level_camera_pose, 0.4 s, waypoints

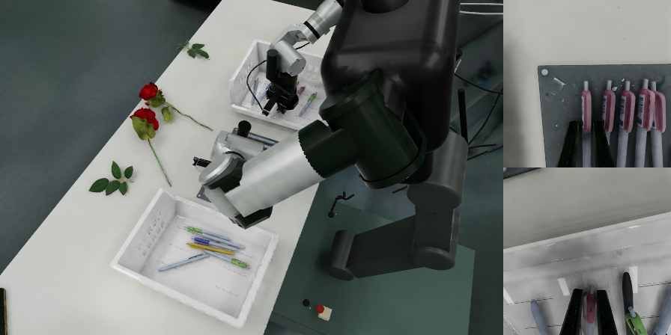R 111 985 909, 0 100 0, -82 0 57, 14. L -77 987 573, -19 98 8, 38 0 92, 16. Camera 1007, 0 84 55, 100 0 0
R528746477500600500418500557014 L481747393481598508538500592016

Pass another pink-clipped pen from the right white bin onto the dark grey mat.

R528740477500600500418500557000 L481744393481598508538500592015
